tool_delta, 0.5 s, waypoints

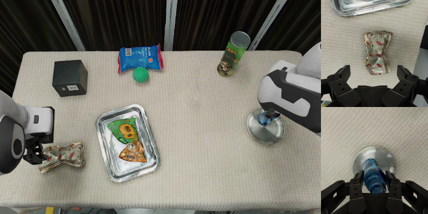R 388 759 309, 2 100 -2, 71 0 70, 40. L -345 726 186, 1 100 0, 12 0 -99, 85. Camera 891, 1 92 39, 100 -1 0

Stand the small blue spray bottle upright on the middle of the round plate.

R475507527500503502460 L500500500500500500499
